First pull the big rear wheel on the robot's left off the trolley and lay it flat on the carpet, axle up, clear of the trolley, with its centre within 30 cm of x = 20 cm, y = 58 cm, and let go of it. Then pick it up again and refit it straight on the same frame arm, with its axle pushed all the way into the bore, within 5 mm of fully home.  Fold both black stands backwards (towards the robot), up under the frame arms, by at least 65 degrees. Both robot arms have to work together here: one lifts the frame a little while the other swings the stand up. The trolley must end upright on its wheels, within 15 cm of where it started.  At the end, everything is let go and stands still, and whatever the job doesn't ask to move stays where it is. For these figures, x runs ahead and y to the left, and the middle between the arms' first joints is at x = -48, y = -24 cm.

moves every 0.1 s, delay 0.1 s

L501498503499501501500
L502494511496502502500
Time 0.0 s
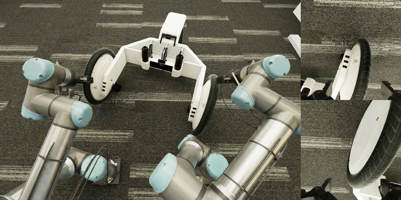C560 R599663374496588547400498495088 L416660371501586550400501499088

L505488524492505504500
L507482541487508505500
L509480558482511507500
L510483574478513507500
L509490588475515507500
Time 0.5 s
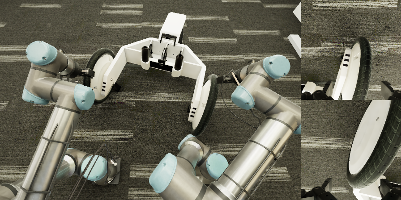C560 R599663374496588547400498495088 L418656380500591542400497505088

L506500596473516505500
L503512600472516503500
L499522597473516501500
L496530588476514500500
L494532574480512499500
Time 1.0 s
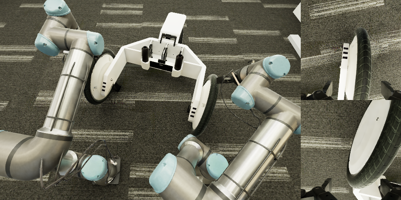C560 R599663374496588547400498495088 L419656407500599515403497522088

L494528555485509499500
L496520536490506499500
L497512521494503499500
L498506511497502499500
L499503505
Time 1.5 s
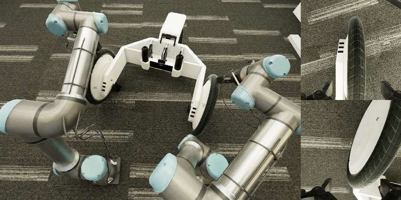C560 R599663374496588547400498495088 L417663423502600500405502531088

L499501502
hold
hold
hold
hold
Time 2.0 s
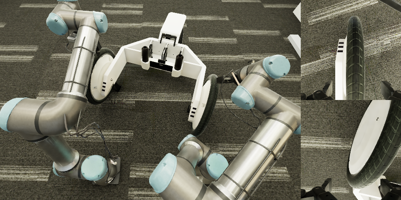C560 R599663374496588547400498495088 L417664424503600499405503532088

hold
L501514501
L501541502
L501556502
L501549501
L501535500
L500520499
L500510499
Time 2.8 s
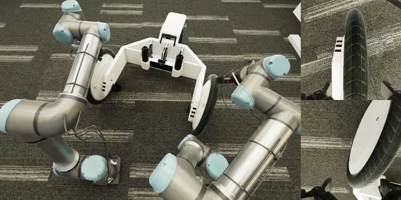C560 R599663374496588547400498495088 L417676424503600499405503532088

L500504499
hold
L500497500
L500496500
L500496500
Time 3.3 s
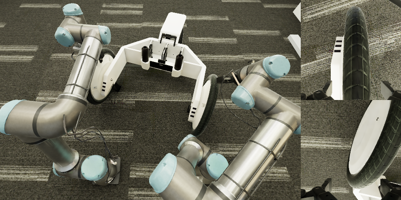C560 R599663374496588547400498495088 L417679424503600499405503532088

L500496500
L500497500
hold
hold
hold
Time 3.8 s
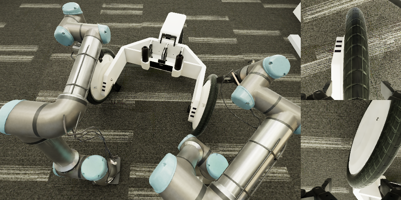C560 R599663374496588547400498495088 L417677424503600499405503532088

hold
hold
L500501501500499500460
L500501501500499500460
L503499499501499503460
L506497498501499505490
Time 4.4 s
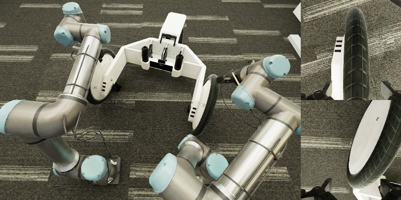C560 R599663374496588547400498495088 L417677424503600499405503531084

L505497498501500505460
L504496498501500503460
L500497499501500502460
L497498500500500501460
L493498501500500500460
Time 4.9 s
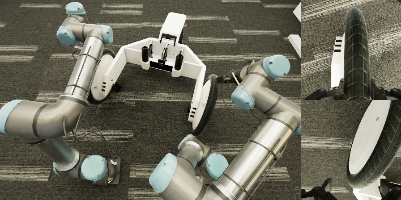C560 R599663374496588547400498495088 L418677424499600500405499531046

L490498503500500500460
L486498504500500500460
L485498505
L484498505
L487498504
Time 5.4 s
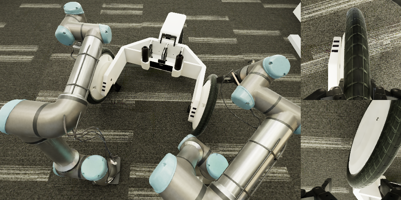C560 R599663374496588547400498495088 L416677425499600500405499531046

L488498504
L489498504
L489498504
L490498504
L490498504
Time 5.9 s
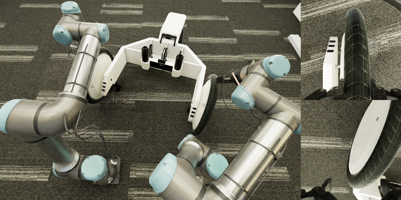C560 R599663374496588547400498495088 L412677426499600500405499531046

L490498503
L492498503
L492498503
L492498502
L492499502
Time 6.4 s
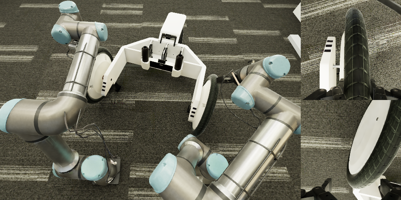C560 R599663374496588547400498495088 L410677427499600500405499531046

L493499502
L493499502
L493499502
L493499502
L495499502
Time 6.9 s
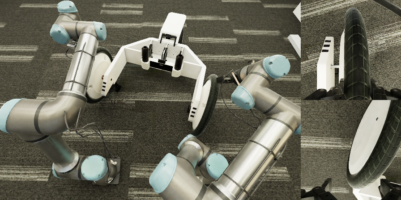C560 R599663374496588547400498495088 L408677427499600500405499531046

L495499502
L495499502
L495499502
L495499501
L495499501
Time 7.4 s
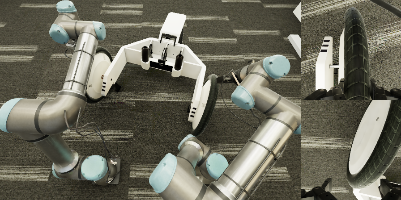C560 R599663374496588547400498495088 L407677428499600500405499531046

L495499501
L495499501
L496499501
L497499501
L498499500
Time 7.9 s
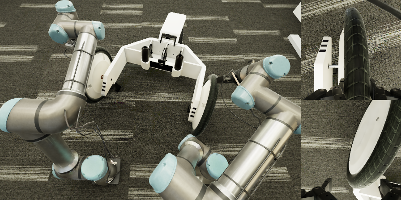C560 R599663374496588547400498495088 L406677428499600500405499531046

L498499500
L499499500
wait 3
L494497502
L489495504
L484493505
L482492506
L483493506
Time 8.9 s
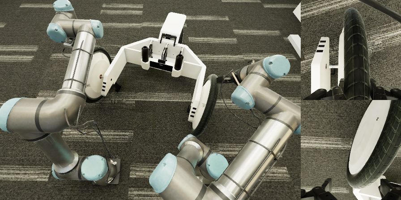C560 R599663374496588547400498495088 L403676429498600500405499531046

L482495504500495500490
L481496502500490500490
L479497500500485500490
L483498499501486500490
L482498498501483499490
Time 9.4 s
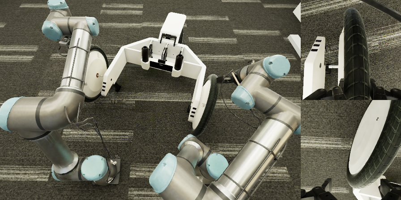C560 R599663374496588547400498495088 L397675429498600500403498524046

L482499496501481499490
L483499496501481499490
L482500495500478499490
L481500495500476499490
L483500495500478499490
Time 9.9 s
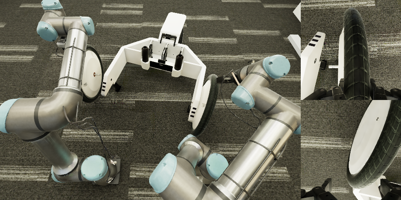C560 R599663374496588547400498495088 L391675428499600500400499505046

L482500495500477499490
L481500495500476499490
L483500495500478499490
L482500495500477499490
L481500495501476499490
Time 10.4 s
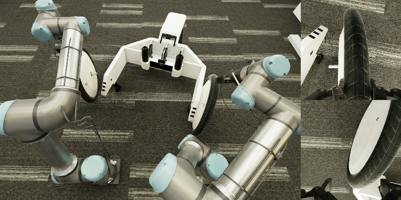C560 R599663374496588547400498495088 L385675427499600499402499481046

L482500495501478499490
L481501494501479499490
L481501494501481498490
L480502492501482498490
L482501493501484498490
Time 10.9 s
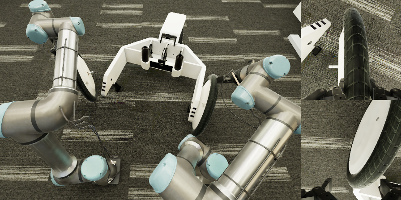C560 R599663374496588547400498495088 L379675425500600500408500460046

L482502492502489496490
L483502491503492495490
L482503490503496494490
L482503489504497494490
L481503489504499494490
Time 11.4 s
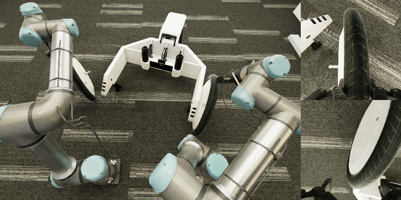C560 R599663374496588547400498495088 L374676422504600502414504450046

L485502490503499495490
L485502490503500494490
L484502490503500494490
L483503490504500493490
L482503489504500493490
